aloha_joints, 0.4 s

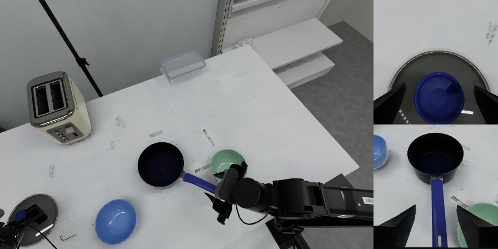R joints 58 52 52 -46 19 15, 191 -109 151, 59 41 -70, 57 -82 -1, 59. L joints 29 93 55 -12 12 12, 386 465 50, 65 12 -75, 19 -98 1, 84. Camera 118 16 763, 42 -21 -88, -45 -90 0
[0.512, 1.621, 0.965, -0.202, 0.204, 0.214, 0.95, 1.020, 0.906, 0.915, -0.803, 0.330, 0.268, 0.67]

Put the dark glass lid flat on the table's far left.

[0.544, 1.466, 0.964, -0.399, 0.216, 0.243, 0.96, 1.020, 0.897, 0.918, -0.795, 0.352, 0.260, 0.68]
